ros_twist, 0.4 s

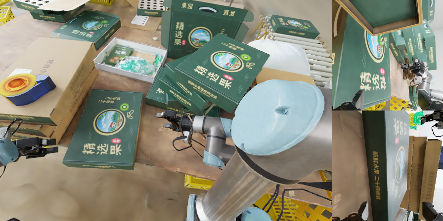R 463 -83 132, 46 80 -39, 9 40 91, 88. L 370 339 167, 18 -92 -34, -9 -36 93, 87. Camera 77 3 767, 56 -16 -81, -16 -98 8

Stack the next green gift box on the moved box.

right_twist: {linear: {x: -0.019, y: -0.036, z: 0.030}, angular: {x: -0.01, y: 0.00, z: -0.03}}
right_gripper: {position: 0.087}
left_twist: {linear: {x: 0.014, y: -0.027, z: 0.038}, angular: {x: -0.01, y: -0.01, z: -0.05}}
left_gripper: {position: 0.088}
